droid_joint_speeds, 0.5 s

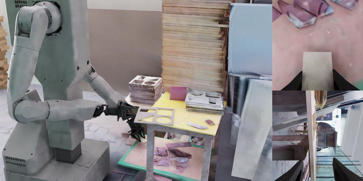R joints 5 -24 58 97 65 -43 -22, 412 44 590, 98 22 -2, 2 -2 100, 44. L joints -15 21 -10 -63 2 1 19, 380 319 262, 60 -28 -75, -46 -89 -4, 42. Torso joints -480. Base. Camera 904 -1495 1307, -28 90 -34, 95 30 0

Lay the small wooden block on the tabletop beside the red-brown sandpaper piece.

[0.17, -0.32, -0.05, 0.19, 0.00, 0.21, -0.07, 0.50, -0.24, 0.09, 0.08, -0.50, 0.05, 0.25, 0.00, 1.00, 0.000, 0.000, 0.000, 0.000]
